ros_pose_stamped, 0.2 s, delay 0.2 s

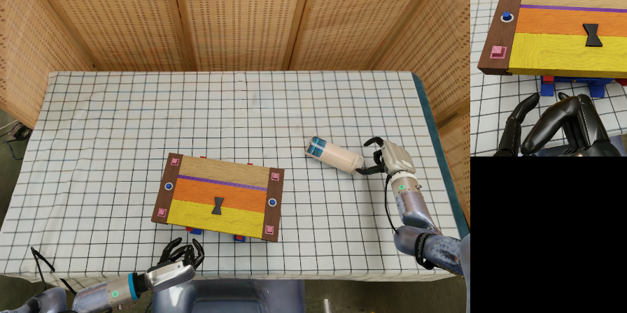R 506 -399 92, 33 71 -62, 91 -41 1, 80, tips -28 86 126, -38 150 137, -40 85 90, -52 87 72, -66 87 59. L 268 98 122, 68 -11 -73, -12 -99 3, 28, tips 16 96 110, 39 120 136, 33 85 81, 45 87 64, 61 89 53. Camera 204 -32 850, 37 1 -93, 1 -100 -1
right_pose: {position: {x: 0.5058, y: -0.3994, z: 0.0916}, orientation: {x: -0.754, y: -0.490, z: -0.371, w: 0.233}}
right_gripper: {position: 0.0796}
right_thumb: {thumb_x: -0.0278, thumb_y: 0.0857, thumb_z: 0.1261}
right_index: {index_x: -0.0380, index_y: 0.1503, index_z: 0.1369}
right_middle: {middle_x: -0.0403, middle_y: 0.0852, middle_z: 0.0896}
right_ring: {ring_x: -0.0516, ring_y: 0.0865, ring_z: 0.0723}
right_little: {little_x: -0.0660, little_y: 0.0870, little_z: 0.0592}
left_pose: {position: {x: 0.2676, y: 0.0982, z: 0.1219}, orientation: {x: 0.927, y: -0.053, z: 0.368, w: 0.037}}
left_gripper: {position: 0.0279}
left_thumb: {thumb_x: 0.0155, thumb_y: 0.0959, thumb_z: 0.1099}
left_index: {index_x: 0.0394, index_y: 0.1204, index_z: 0.1362}
left_middle: {middle_x: 0.0331, middle_y: 0.0850, middle_z: 0.0815}
left_ring: {ring_x: 0.0446, ring_y: 0.0868, ring_z: 0.0641}
left_little: {little_x: 0.0606, little_y: 0.0886, little_z: 0.0533}

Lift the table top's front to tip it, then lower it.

right_pose: {position: {x: 0.5059, y: -0.3995, z: 0.0916}, orientation: {x: -0.754, y: -0.490, z: -0.371, w: 0.233}}
right_gripper: {position: 0.0870}
right_thumb: {thumb_x: -0.0278, thumb_y: 0.0859, thumb_z: 0.1259}
right_index: {index_x: -0.0381, index_y: 0.1500, index_z: 0.1369}
left_pose: {position: {x: 0.2751, y: 0.0956, z: 0.1155}, orientation: {x: 0.918, y: -0.073, z: 0.390, w: 0.025}}
left_gripper: {position: 0.0344}
left_thumb: {thumb_x: 0.0153, thumb_y: 0.0962, thumb_z: 0.1093}
left_index: {index_x: 0.0393, index_y: 0.1196, index_z: 0.1359}
left_ring: {ring_x: 0.0445, ring_y: 0.0868, ring_z: 0.0640}
